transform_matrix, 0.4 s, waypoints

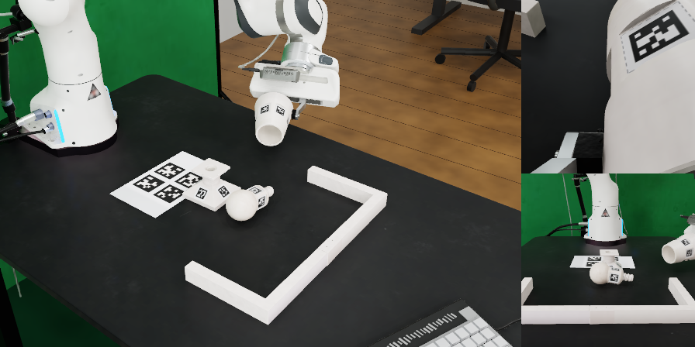R 373 269 70, 29 -75 -59, -93 -38 2, 9. Camera 1065 -803 740, -49 68 -55, 81 58 0
matrix: 0.237 -0.927 0.291 0.373 -0.540 -0.375 -0.754 0.269 0.808 0.021 -0.589 0.070; gripper: 0.009

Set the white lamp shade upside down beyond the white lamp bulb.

matrix: 0.547 -0.816 0.184 0.416 -0.633 -0.548 -0.547 0.218 0.547 0.183 -0.817 0.126; gripper: 0.000
